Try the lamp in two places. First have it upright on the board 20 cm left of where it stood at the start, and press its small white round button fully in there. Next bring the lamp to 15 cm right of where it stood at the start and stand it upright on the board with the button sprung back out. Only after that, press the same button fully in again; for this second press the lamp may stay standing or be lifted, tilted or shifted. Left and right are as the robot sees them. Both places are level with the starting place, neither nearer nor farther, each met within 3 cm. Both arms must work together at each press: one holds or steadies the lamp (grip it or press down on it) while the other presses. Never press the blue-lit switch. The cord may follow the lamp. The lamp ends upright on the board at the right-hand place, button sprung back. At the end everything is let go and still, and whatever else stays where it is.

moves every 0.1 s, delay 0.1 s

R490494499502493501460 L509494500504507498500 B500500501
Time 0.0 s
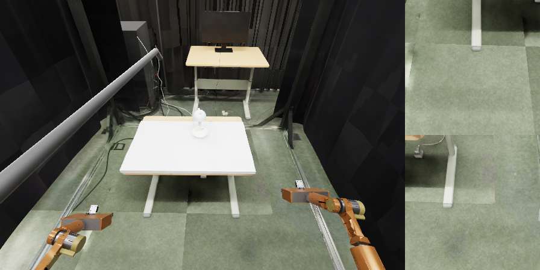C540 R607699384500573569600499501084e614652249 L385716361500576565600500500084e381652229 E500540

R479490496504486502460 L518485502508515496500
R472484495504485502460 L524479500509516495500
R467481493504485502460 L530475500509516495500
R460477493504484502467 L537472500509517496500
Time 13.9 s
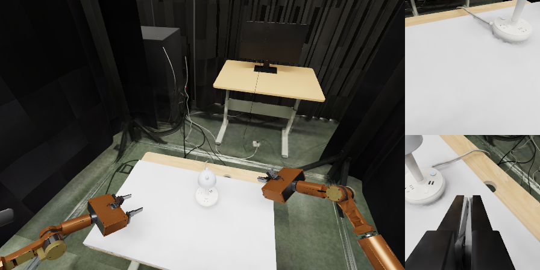C540 R561670378446557562575499566000e630649256 L431686360565542563571493430084e336633247 E500540

B517493505
B517493505
B518494504
B518494504
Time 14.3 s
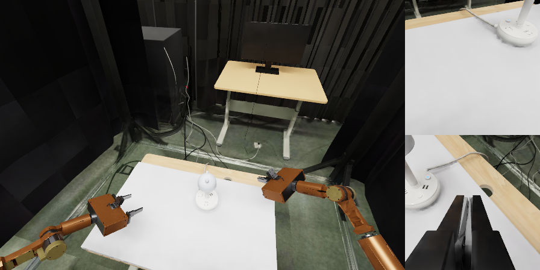C540 R561670378446557562575499566000e630649256 L431686360565542563571493430084e336633247 E500540

B518494504
B518494504
B517494505
B517494505
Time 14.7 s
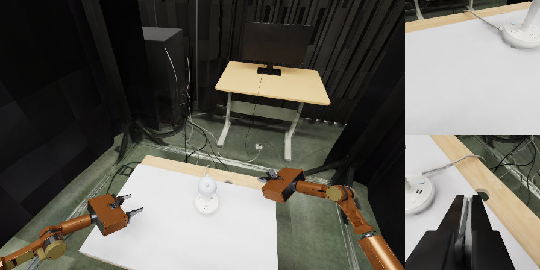C540 R561670378446557562575499566000e630649256 L431686360565542563571493430084e336633247 E500540

B517494504
B518494504
B518494504
B518493504
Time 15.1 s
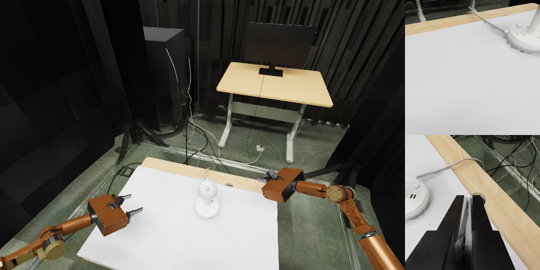C540 R561670378446557562575499566000e630649256 L431686360565542563571493430084e336633247 E500540

B518493505
B517493505
B517494504
B513495503
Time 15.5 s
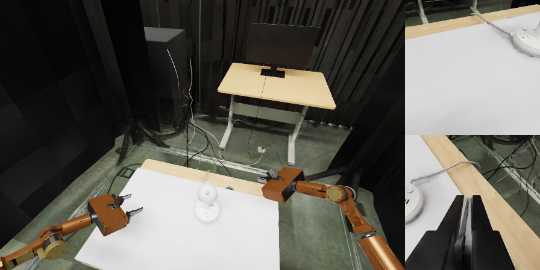C540 R561670378446557562575499566000e630649256 L431686360565542563571493430084e336633247 E500540

B508497502
hold
hold
hold
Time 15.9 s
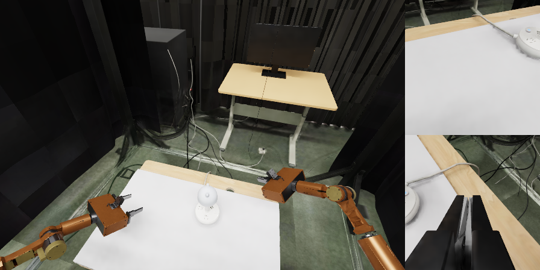C540 R561670378446557562575499566000e630649256 L431686360565542563571493430084e337633247 E500540

hold
L508504501e506504502
L528516503501502498500e518511513
L555527505502505496500e532517527
L576531505503507496500e544519539
L591528502505510496500e553517545
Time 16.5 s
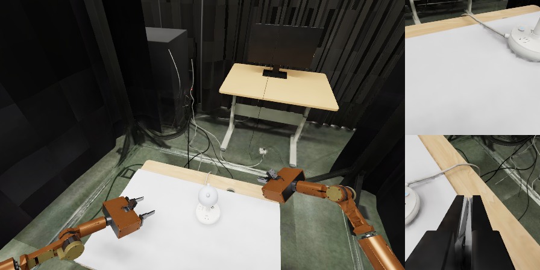C540 R561670378446557562575499566000e630649256 L447695361570539560568492427084e346637255 E500540

L592521496507513496500e554512546
L587514493509515497500e553507542
L569507492508513498500e544503533
L542502495505509499500e528500520
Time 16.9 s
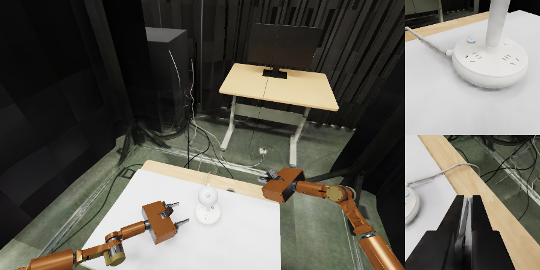C540 R561670378446557562575499566000e630649256 L483703358582530549553497415084e366642272 E500540

L517500498502504500500e511500508
L503500500
hold
hold
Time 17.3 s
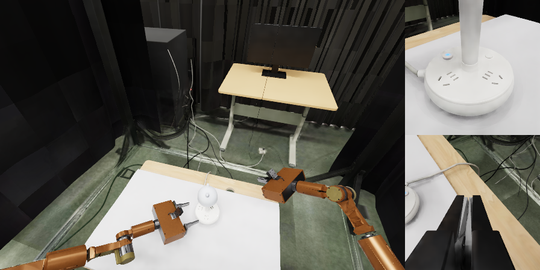C540 R561670378446557562575499566000e630649256 L491703358585527546548499412084e372642276 E500540

hold
L505501503
L509502505
L511503506
L512502507
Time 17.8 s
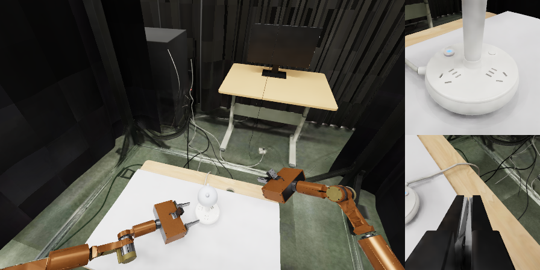C540 R561670378446557562575499566000e630649256 L492705359584528546548500412084e375642277 E500540

L512502507
L511502507
L512502506
L512502507
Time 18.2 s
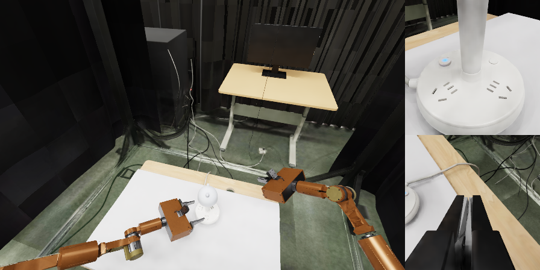C540 R561670378446557562575499566000e630649256 L497706362584528546548500412084e380642280 E500540

L512502507500499500468
L511502507500499500468
L511502506500500499487
L512502506
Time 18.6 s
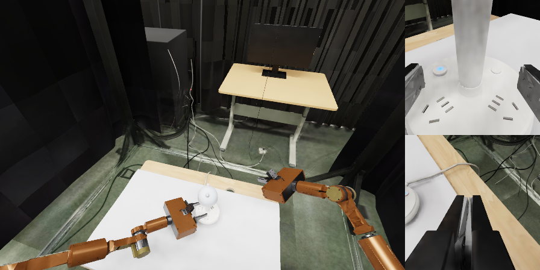C540 R561670378446557562575499566000e630649256 L502707365584528546548500412054e387642282 E500540

L512502506
L512501507
L511502507
L511502506
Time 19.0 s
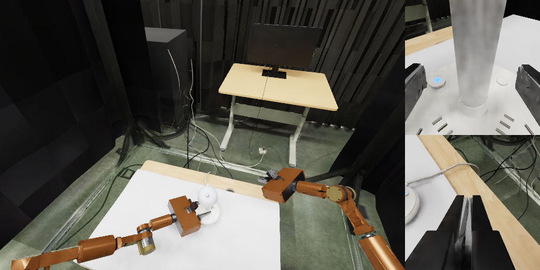C540 R561670378446557562575499566000e630649256 L506708367584528546548500412053e393641285 E500540

L508501503
L503500501500500500460
L500500500500500500460
L499500500500500500467
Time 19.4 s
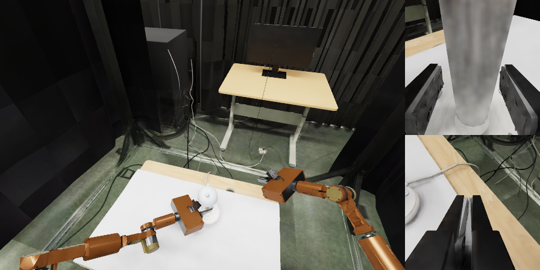C540 R561670378446557562575499566000e630649256 L509708369584527546548500412027e396641286 E500540

L500500500500500500478
L500500500500500500479
L500500500500500500479
L500493500
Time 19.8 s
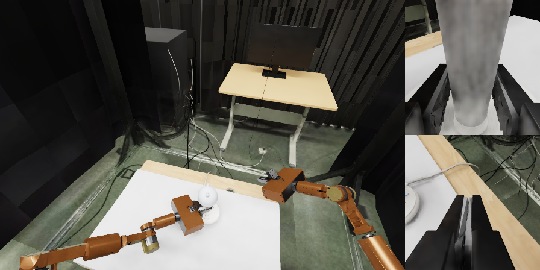C540 R561670378446557562575499566000e630649256 L509708369584527546548500412022e396641286 E500540

L500486500
L488480504
L477477507
L483486506
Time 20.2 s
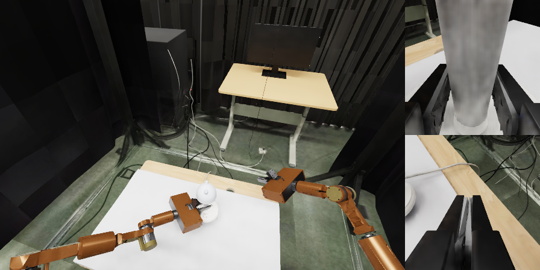C540 R561670378446557562575499566000e630649256 L506703369584528546548499412022e390641286 E500540

L495496502
hold
hold
hold
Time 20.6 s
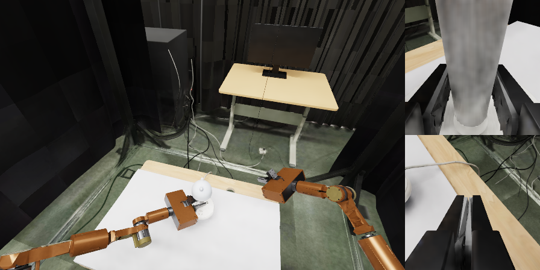C540 R561670378446557562575499566000e630649256 L502701370584529546549500413022e385640287 E500540

L488502505e493498502
L458507515e476492508
L424510526501499500490e458484514
L404510530e449478516
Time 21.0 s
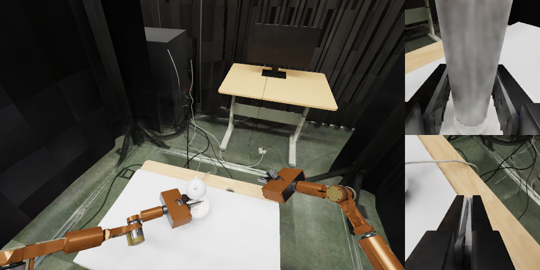C540 R561670378446557562575499566000e630649256 L492702374585527546548499412022e379638289 E500540

L409505524500500501490e453477513
L438502514e468484508
L474500506e488493503
L495500501
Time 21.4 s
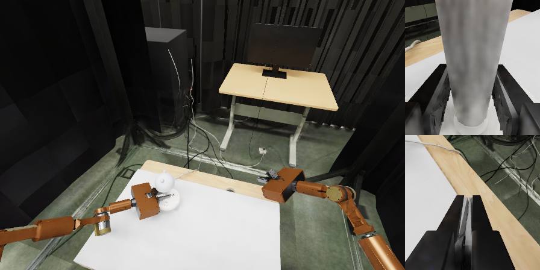C540 R561670378446557562575499566000e630649256 L460705383584528547549500413022e363630294 E500540

hold
hold
hold
hold
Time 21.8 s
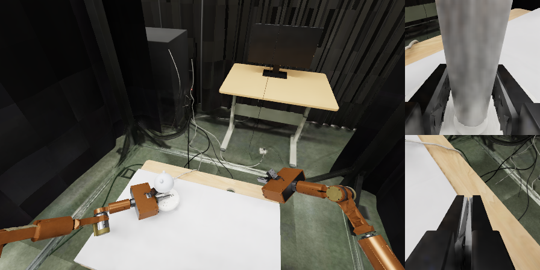C540 R561670378446557562575499566000e630649256 L460705383584528547549500413022e363630294 E500540

hold
hold
L500502500
L500504500
L500505500
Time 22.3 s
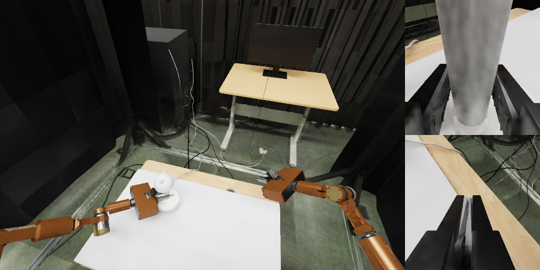C540 R561670378446557562575499566000e630649256 L459705383584528547549500413022e363630294 E500540

L501504500500501501490
L501504500
L500503501
L500503500
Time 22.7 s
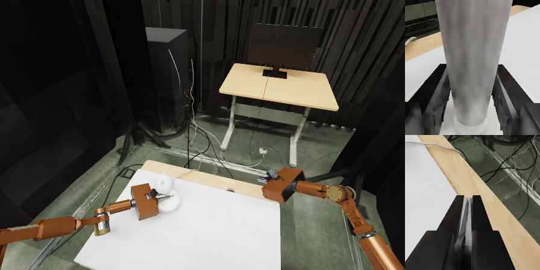C540 R561670378446557562575499566000e630649256 L460707383584529546548501412022e365630294 E500540

L501502500
L500503500
L500504500
L501504500
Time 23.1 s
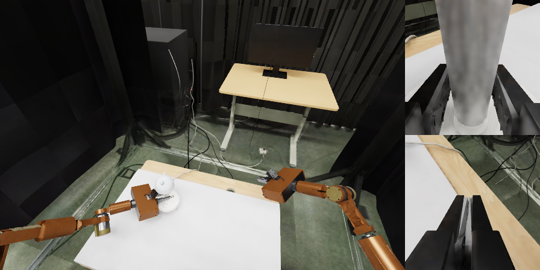C540 R561670378446557562575499566000e630649256 L460708383584529546548501412022e366631294 E500540

L501503500
L500504500
L500504501
L500503500
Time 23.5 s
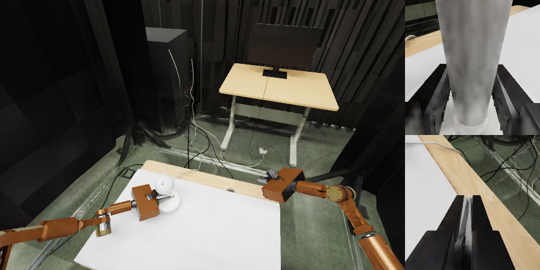C540 R561670378446557562575499566000e630649256 L460708383584528546548500412022e368631294 E500540

L500502500
hold
hold
hold
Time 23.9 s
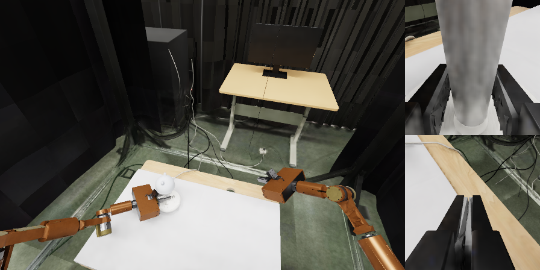C540 R561670378446557562575499566000e629649256 L461708383584527546548500412022e368632294 E500540

R496504501499500500500e498500503
R482514505497502502500e489502508
R462526510495504503500e478503515
R442536512493504504500e467503522
R427541511493504504500e459502526
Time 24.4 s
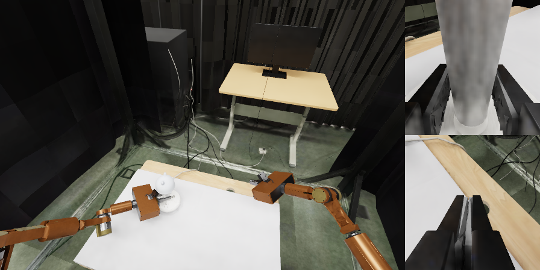C540 R551679380447560560578506563000e623649260 L461708383584528546548500412022e368632294 E500540

R415543507494503502500e453499529
R406543502496501501500e448496531
R404538498499500500500e446492531
R407531494502498498500e446488530
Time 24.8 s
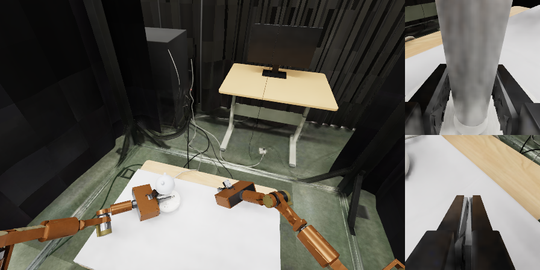C540 R515699382448563558580513558000e603648272 L461708383584528546548500412022e368632294 E500540

R416523492504497497500e449485527
R428516494506496497500e453483524
R439510493508494497500e458483520
R453505495507495498500e466484515
